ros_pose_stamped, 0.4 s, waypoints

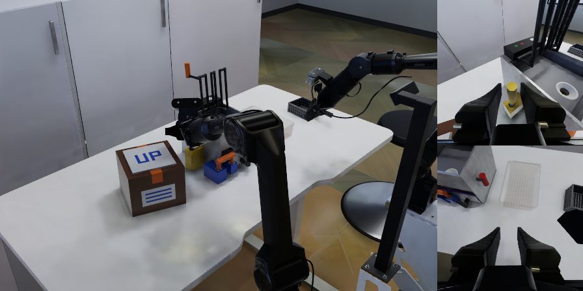R 319 -220 149, 56 13 -82, 21 -98 -1, 30. L 510 91 137, 71 -53 -45, -60 -80 -1, 33. Camera -366 801 762, 63 -58 -52, -68 -73 0
right_pose: {position: {x: 0.3194, y: -0.2198, z: 0.1487}, orientation: {x: -0.949, y: -0.097, z: -0.297, w: 0.037}}
right_gripper: {position: 0.0301}
left_pose: {position: {x: 0.5100, y: 0.0911, z: 0.1367}, orientation: {x: 0.807, y: -0.275, z: 0.498, w: 0.161}}
left_gripper: {position: 0.0335}

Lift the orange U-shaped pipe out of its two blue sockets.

right_pose: {position: {x: 0.3189, y: -0.2208, z: 0.1494}, orientation: {x: -0.948, y: -0.093, z: -0.301, w: 0.033}}
right_gripper: {position: 0.0304}
left_pose: {position: {x: 0.4734, y: 0.1010, z: 0.1701}, orientation: {x: 0.812, y: -0.277, z: 0.481, w: 0.182}}
left_gripper: {position: 0.0343}
